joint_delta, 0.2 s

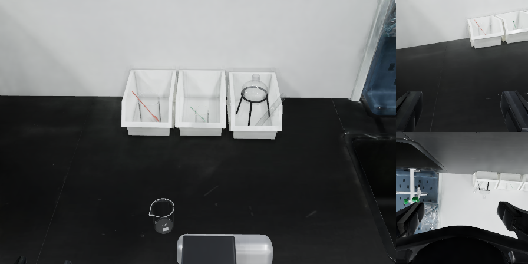R joints -3 14 -1 -4 10 2, 192 -302 141, 96 -4 -28, 3 100 -6, 98. L joints -2 16 3 -3 -7 11, 202 290 162, 99 -2 -10, -4 -99 -16, 64. Camera -193 -2 843, 75 1 -66, 2 -100 0

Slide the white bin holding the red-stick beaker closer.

R489609440504402496496 L487600458492420484477
